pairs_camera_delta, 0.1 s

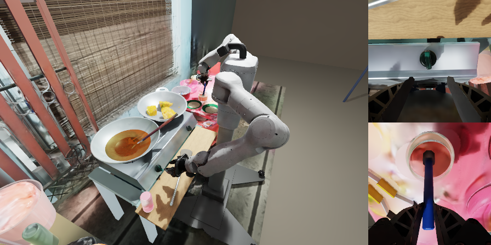R 215 -375 1706, 16 51 84, -90 -27 33, 15. L -88 244 934, -73 21 65, -47 54 -70, 56. Camera 1103, 0 -78 -62

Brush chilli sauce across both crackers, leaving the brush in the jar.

R: position x=+1 y=-11 z=-4 rotation rx=+0.0 ry=-0.1 rz=+0.2 grip=-15 | L: position x=+0 y=+0 z=+0 grip=-1
